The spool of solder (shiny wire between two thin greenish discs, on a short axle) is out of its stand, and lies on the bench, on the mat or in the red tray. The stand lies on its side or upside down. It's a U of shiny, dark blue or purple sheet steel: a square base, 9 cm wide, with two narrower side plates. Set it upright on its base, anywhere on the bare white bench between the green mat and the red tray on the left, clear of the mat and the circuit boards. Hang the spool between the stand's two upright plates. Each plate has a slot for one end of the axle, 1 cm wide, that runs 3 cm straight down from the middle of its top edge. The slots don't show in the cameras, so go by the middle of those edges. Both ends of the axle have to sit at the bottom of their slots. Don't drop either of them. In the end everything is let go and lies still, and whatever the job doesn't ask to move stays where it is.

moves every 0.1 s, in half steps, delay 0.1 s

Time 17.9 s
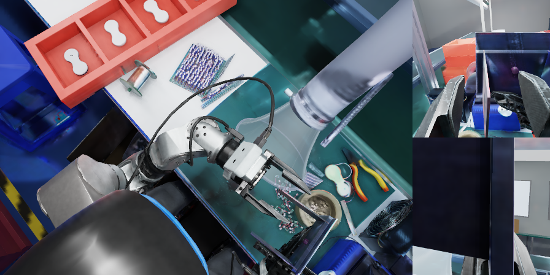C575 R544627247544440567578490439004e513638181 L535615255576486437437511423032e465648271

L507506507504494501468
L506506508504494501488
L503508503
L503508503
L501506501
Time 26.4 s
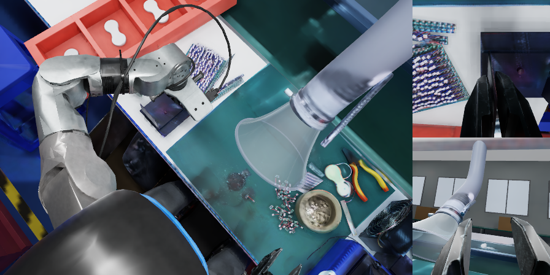C575 R536637235544440567578490439033e511637179 L485671319499600500426499433004e444612304

L500518497
L498518496
L498514496499502501533
L498508496499502501533
L501506496499502501524
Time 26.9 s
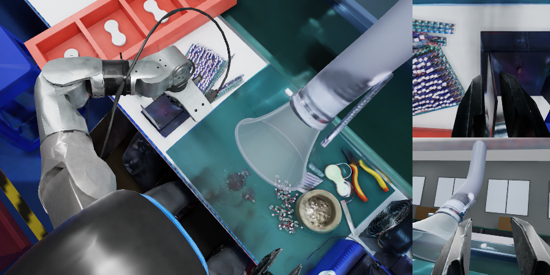C575 R536637235544440567578490439033e511637179 L485673319499600500426500432021e444613304

L500506494497500500505
L500506494
L500506494
L500504494
L500504494
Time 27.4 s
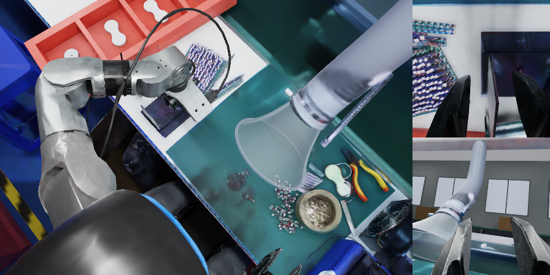C575 R536637235544440567578490439033e511637179 L485673319499600500426500432035e444614304

L500504494
L500502497
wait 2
L500464497
L499426499500502500500
L495426506500514503500
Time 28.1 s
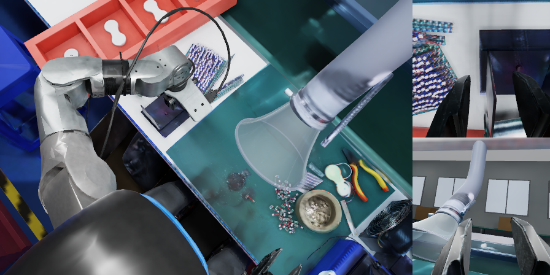C575 R536637235544440567578490439033e511637179 L485669320498600501426499433035e444612304

L490452510500528506500
L481480520500538508505
L474490531503542511505
L470498535505544513505
L469498542509546514500
